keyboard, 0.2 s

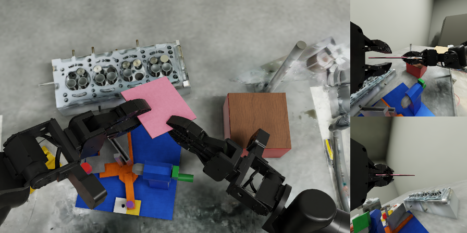R -5 748 235, -81 -13 57, -33 91 -26, 5. L -72 730 254, 75 43 51, -33 90 -27, 33. Camera 993, 0 95 32, 100 0 0

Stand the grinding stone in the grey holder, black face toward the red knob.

R> x5 L> a1 w1 x33
